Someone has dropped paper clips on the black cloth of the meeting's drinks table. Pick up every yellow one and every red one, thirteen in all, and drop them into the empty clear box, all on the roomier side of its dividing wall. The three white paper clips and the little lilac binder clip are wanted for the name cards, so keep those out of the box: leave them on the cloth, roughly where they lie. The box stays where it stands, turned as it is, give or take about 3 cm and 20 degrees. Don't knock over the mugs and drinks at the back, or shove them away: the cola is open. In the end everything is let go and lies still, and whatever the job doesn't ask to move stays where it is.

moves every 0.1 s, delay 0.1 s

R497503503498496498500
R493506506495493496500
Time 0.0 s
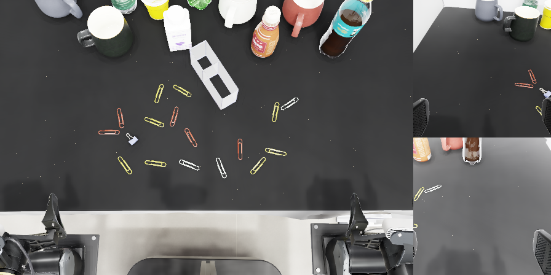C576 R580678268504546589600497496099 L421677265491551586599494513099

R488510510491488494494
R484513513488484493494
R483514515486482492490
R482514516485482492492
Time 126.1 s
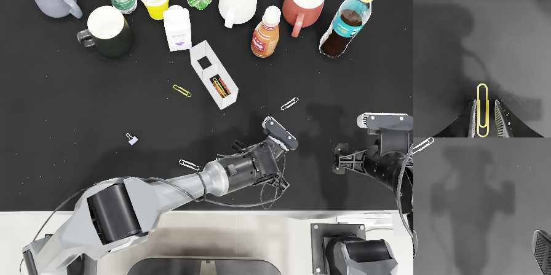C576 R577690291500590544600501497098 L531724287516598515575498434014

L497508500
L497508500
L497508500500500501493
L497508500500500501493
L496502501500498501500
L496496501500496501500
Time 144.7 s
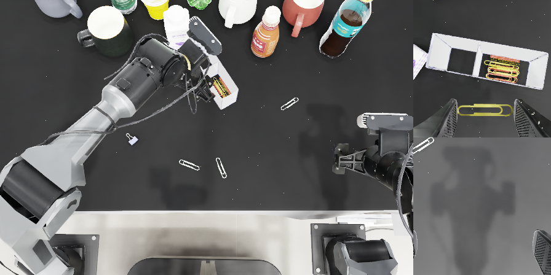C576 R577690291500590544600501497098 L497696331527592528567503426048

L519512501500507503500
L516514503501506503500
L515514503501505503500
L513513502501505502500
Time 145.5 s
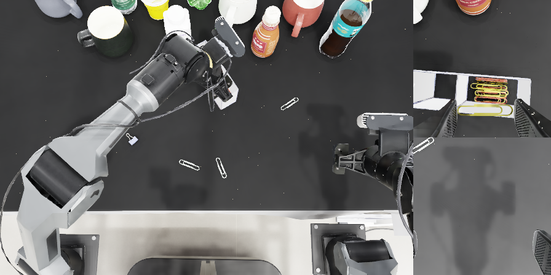C576 R577690291500590544600501497098 L506699333528592527559505419048

L510512503502505501500
L509510503502504501500
L507508502502503501500
L505507501
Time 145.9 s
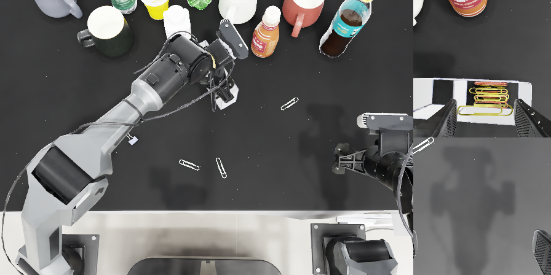C576 R577690291500590544600501497098 L507701334528592527556507417048

L505506501
L504506501
L504506500
L503505500
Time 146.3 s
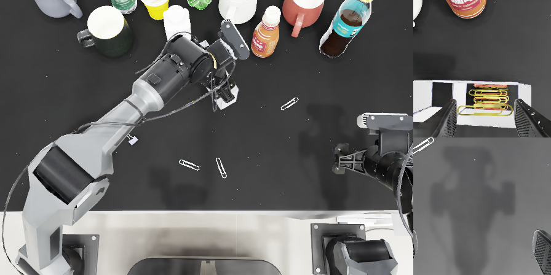C576 R577690291500590544600501497098 L508702334529592527555507417048

L502504500
L500502500
hold
hold
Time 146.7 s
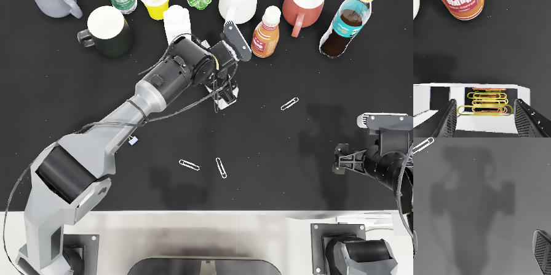C576 R577690291500590544600501497098 L508702334529592527554508416048

hold
L500501500499500500514
L500501500499500500512
L500501500499500500506
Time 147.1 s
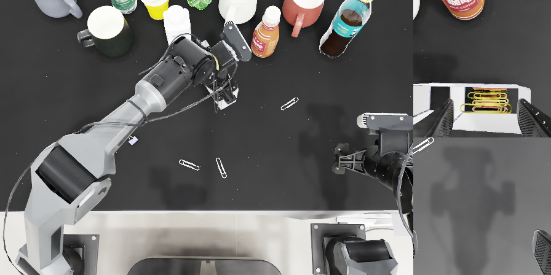C576 R577690291500590544600501497098 L508703334528592527554508416057

hold
hold
hold
L492495498500497500500
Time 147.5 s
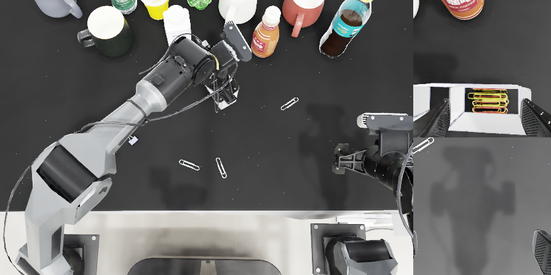C576 R577690291500590544600501497098 L508703334528592527554508416060

L485491496500495500500
L473488492500493500500
L464483492501491499500
L459484493502489498530
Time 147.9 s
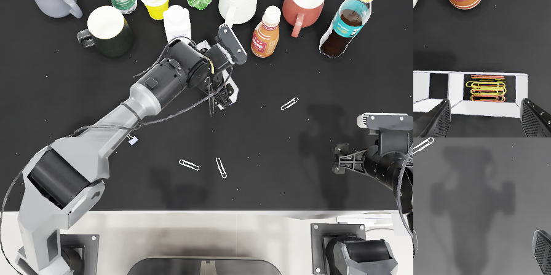C576 R577690291500590544600501497098 L504701331527593526556507418060

L458486493502489498530
L459489492502489498524
L459491492502490498510
L459492492502490499500
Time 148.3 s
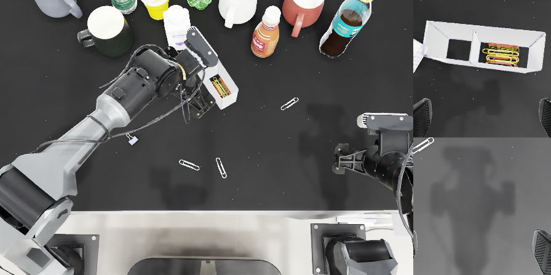C576 R577690291500590544600501497098 L491698327524592530565507424096

L458493492502490499500
L459493491502490499500
L462494492503491498500
L472495495503493498500
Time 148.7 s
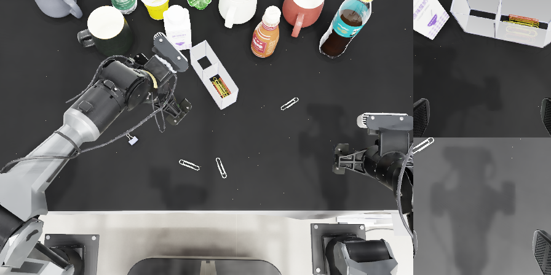C576 R577690291500590544600501497098 L478696323521592532572508431098

L476495496502493499500
L479495496502494499500
L481495496502494499500
L483496497501495499500
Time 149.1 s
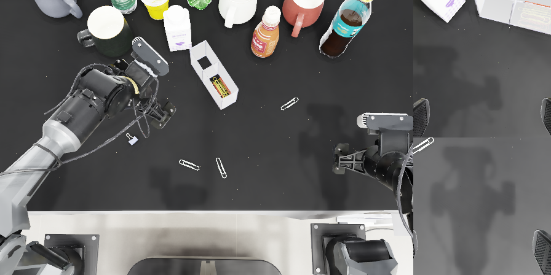C576 R577690291500590544600501497098 L470695321520592535576508435098

L487497498501496499500
L488497498501496499500
L489497498501496499500
L489497498502496499500
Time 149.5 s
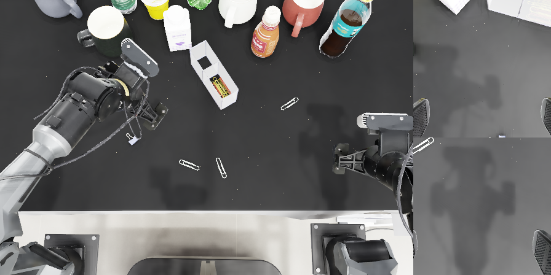C576 R577690291500590544600501497098 L466694320519592535578508438098

L489497498502495499500
L490497498501495499500
L493497499501496499500
L495498500
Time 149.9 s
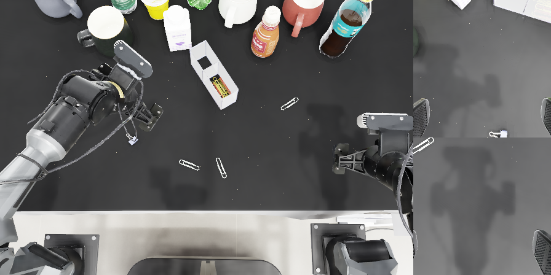C576 R577690291500590544600501497098 L464694320518591536580508440098

L496499499
L496499499
L496499500
L496498500
L497498500
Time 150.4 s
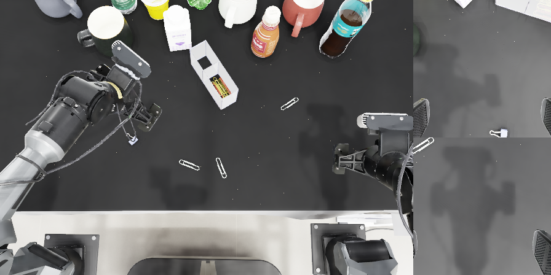C576 R577690291500590544600501497098 L463694319518591536580508441098

hold
hold
hold
hold
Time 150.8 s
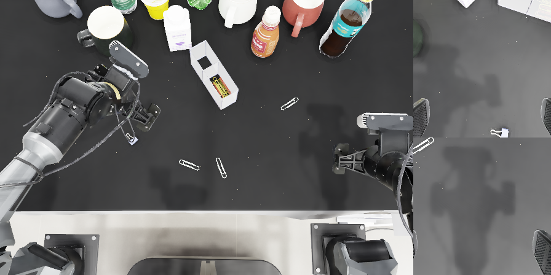C576 R577690291500590544600501497098 L463693319518591537581508442098

hold
hold
hold
hold
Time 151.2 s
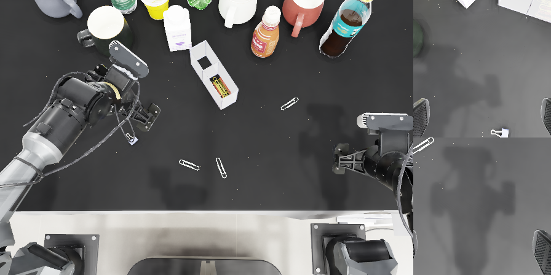C576 R577690291500590544600501497098 L463693319518591537581508442098

hold
hold
hold
hold
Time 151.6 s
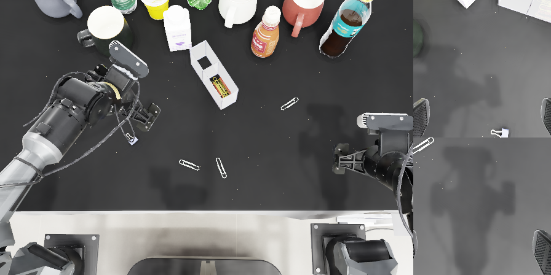C576 R577690291500590544600501497098 L463693319518591537581508442098

hold
hold
hold
hold
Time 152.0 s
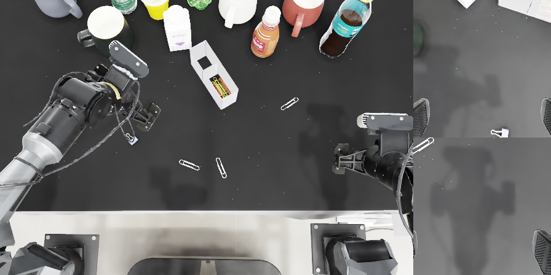C576 R577690291500590544600501497098 L463693319518591537581508442098

done
